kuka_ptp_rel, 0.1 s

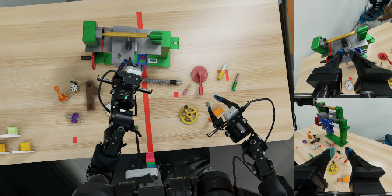R joints -47 61 8 102 41 21 23, 253 -214 226, 80 54 -26, 56 -83 -1, 26. L joints -16 -1 24 114 10 -1 64, 386 39 302, 89 -17 -42, -30 -91 -27, 13. Camera 175 0 1470, 8 -1 -100, -9 -100 0

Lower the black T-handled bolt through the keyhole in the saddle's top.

R: GRIP(27.5)
L: PTP_REL {A1 -1.89, A2 0.62, A3 -1.60, A4 -1.18, A5 -1.62, A6 1.71, A7 1.93}
L: GRIP(0.0)
